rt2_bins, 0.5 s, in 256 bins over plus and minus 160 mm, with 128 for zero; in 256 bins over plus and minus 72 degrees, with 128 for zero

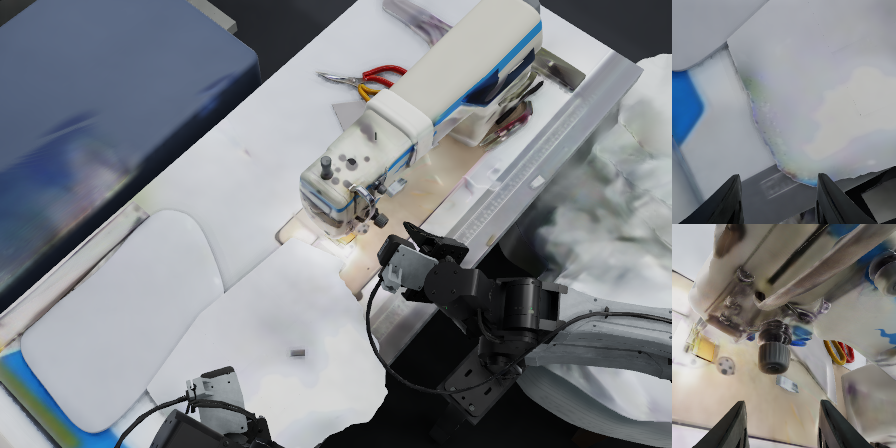R 216 -173 141, 91 -20 -37, 10 -75 66, 37. L 177 213 181, 47 -5 -88, -40 -90 -16, 39. Camera -27 206 1128, 31 -30 -90, -70 -72 0

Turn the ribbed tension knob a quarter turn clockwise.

0 128 128 128 128 128 128 157 128 128 128 128 128 128 152
